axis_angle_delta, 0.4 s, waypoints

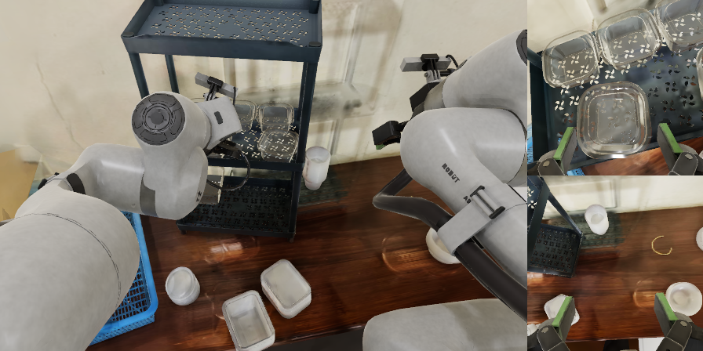R 355 -363 413, 50 2 -87, -1 -100 -3, 90. L 479 8 357, 64 -16 -75, -45 -87 -19, 91. Camera -117 -2 925, 64 -12 -76, -18 -98 0

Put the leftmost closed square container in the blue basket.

right gripper: 9.0
left position: 1.8 -0.6 -0.4; rotation: -0.68 0.08 0.73 0.7; gripper: 9.1
